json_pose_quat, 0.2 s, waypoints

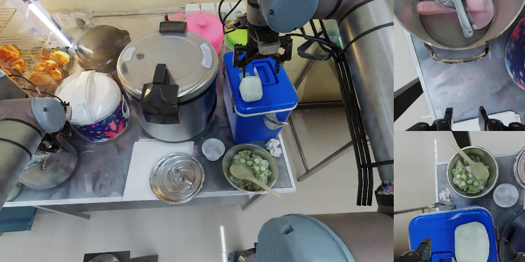R 516 -232 424, -4 -19 -98, 8 98 -19, 87. L 409 408 235, -12 -15 -98, 96 -26 -8, 36. Camera 76 -23 874, 49 -2 -87, -6 -100 -1
{"right": {"position": [0.516, -0.232, 0.424], "rotation": [0.015, -0.042, -0.995, 0.095], "gripper": 0.087}, "left": {"position": [0.409, 0.408, 0.235], "rotation": [0.021, 0.790, 0.606, -0.092], "gripper": 0.036}}

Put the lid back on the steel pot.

{"right": {"rotation": [0.015, -0.041, -0.995, 0.095], "gripper": 0.088}, "left": {"position": [0.389, 0.294, 0.233], "rotation": [0.010, 0.835, 0.543, -0.084]}}
